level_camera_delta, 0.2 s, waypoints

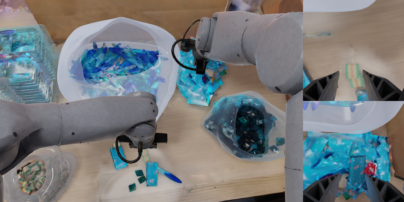R 157 700 537, 0 89 45, 16 -45 88, 30. L -24 809 253, 0 100 0, 100 0 -2, 30. Camera 843, 0 88 47, 100 0 0

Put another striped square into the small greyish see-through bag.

R500500500501500499499 L502511497500500500501
